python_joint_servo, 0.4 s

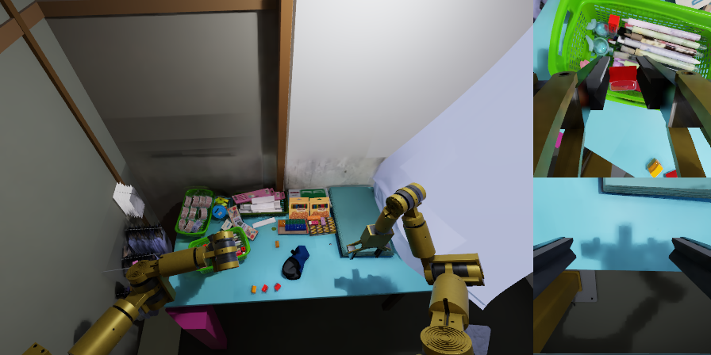R joints -47 42 86 -100 57 135 28, 436 -451 151, 3 1 -100, 2 -100 -1, 91. L joints 14 101 -16 -62 -47 111 -110, 504 146 131, 34 23 -91, 53 -85 -1, 27. Camera -41 -56 1217, 65 -2 -76, -5 -100 -1
right.servo_j([-0.816, 0.725, 1.501, -1.751, 0.998, 2.356, 0.493])
right.gripper.move(0.091)
left.servo_j([0.237, 1.764, -0.279, -1.074, -0.813, 1.935, -1.924])
left.gripper.move(0.027)

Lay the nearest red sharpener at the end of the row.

left.servo_j([0.172, 1.759, -0.253, -1.084, -0.896, 1.943, -1.939])
left.gripper.move(0.023)
